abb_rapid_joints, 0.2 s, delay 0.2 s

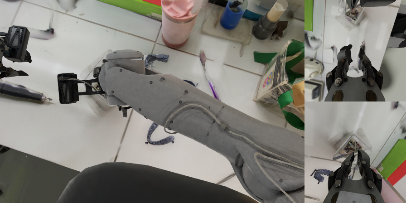R joints -11 -100 -11 -62 -42 -28 49, 383 203 71, 13 35 -93, 89 36 27, 10. L joints -49 -47 107 -93 39 -26 43, 337 377 149, 10 -56 -82, -98 -18 0, 20. Camera 187 16 1004, 18 6 -98, 29 -96 0
T_ROB_R: MoveAbsJ [-11.4,-100.0,-11.0,-62.1,-41.6,-28.2,49.0], vmax, fine, tool0;
T_ROB_R: g_MoveTo 9.7;
T_ROB_L: MoveAbsJ [-48.8,-47.4,106.8,-93.2,39.0,-26.5,43.3], vmax, fine, tool0;
T_ROB_L: g_MoveTo 19.7;

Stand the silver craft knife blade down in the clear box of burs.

T_ROB_R: MoveAbsJ [-6.0,-93.8,-7.5,-72.1,-33.5,-36.3,59.5], vmax, fine, tool0;
T_ROB_R: g_MoveTo 17.0;
T_ROB_L: g_MoveTo 20.3;
